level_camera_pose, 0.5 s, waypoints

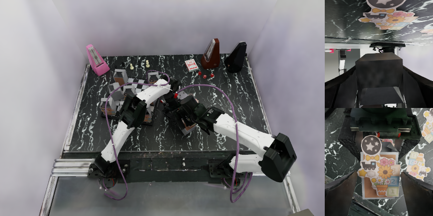R 87 823 389, -33 78 53, 83 -2 56, 74. L 76 886 408, 37 76 -54, 84 -2 55, 62. Camera 956, -3 88 48, 100 3 0
R522706347467578553583498556074 L519722352537576446584498555062

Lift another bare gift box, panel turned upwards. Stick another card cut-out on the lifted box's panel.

R524700347463573558584500554082 L519722352536576446584499555058
